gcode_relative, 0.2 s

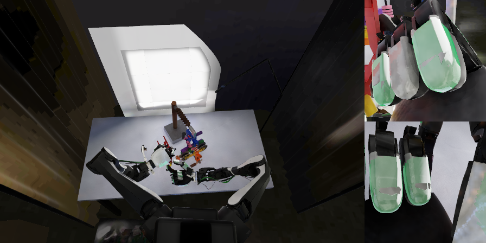R 276 118 188, 77 57 29, 33 -75 57, 29, tips 45 104 74, 49 49 79, 24 79 11, 36 79 -5, 51 78 -21. L 349 156 199, 53 -35 -77, 31 -77 56, 55, tips 19 -116 70, 21 -33 73, 16 -78 7, 32 -76 -5, 50 -74 -17. Camera -192 45 1306, 56 2 -83, 3 -100 0

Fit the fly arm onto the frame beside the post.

T1 G91 G1 X4.0 Y3.5 Z1.6 A0.0 B0.0 C0.0 S34.4
T2 G91 G1 X0.0 Y0.0 Z0.0 A0.0 B0.0 C0.0 S36.3
